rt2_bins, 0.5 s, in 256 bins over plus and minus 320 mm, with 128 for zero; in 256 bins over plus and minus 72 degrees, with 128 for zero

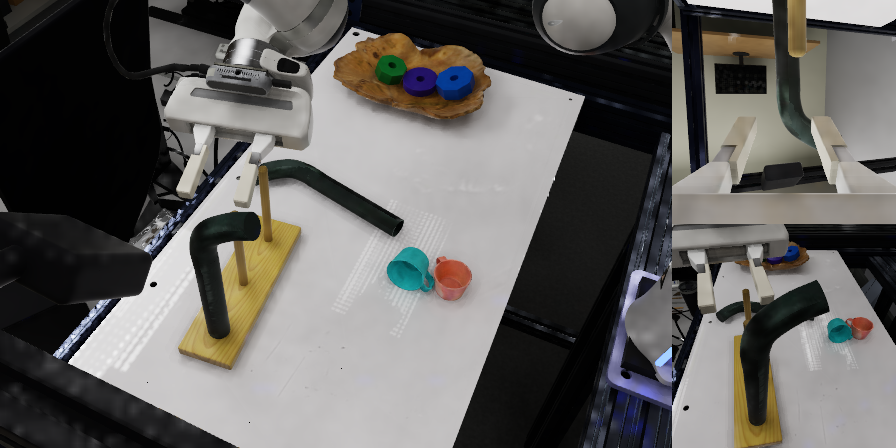R 627 229 246, -22 95 -24, -97 -23 0, 57. Camera 229 709 870, 28 -60 -75, -90 -43 0

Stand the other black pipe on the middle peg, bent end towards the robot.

0 128 114 131 128 128 128 68
